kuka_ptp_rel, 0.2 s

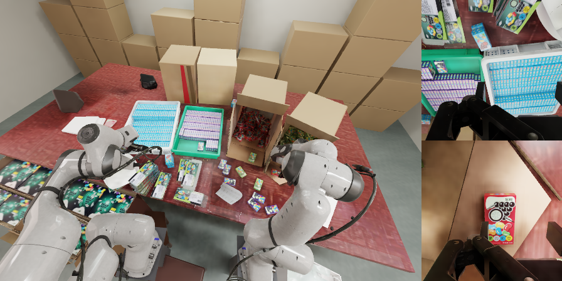R joints -23 17 0 -132 3 149 -100, 485 -511 67, 0 2 -100, -96 28 0, 74. L joints 3 -62 7 -161 4 127 6, 353 360 394, 47 2 -88, 2 100 3, 88. Camera -114 -45 1078, 64 4 -77, 9 -100 2

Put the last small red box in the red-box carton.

R: PTP_REL {A1 -0.13, A2 0.14, A3 -0.01, A4 0.18, A5 0.15, A6 -0.08, A7 -0.39}
R: GRIP(73.9)
L: GRIP(88.5)
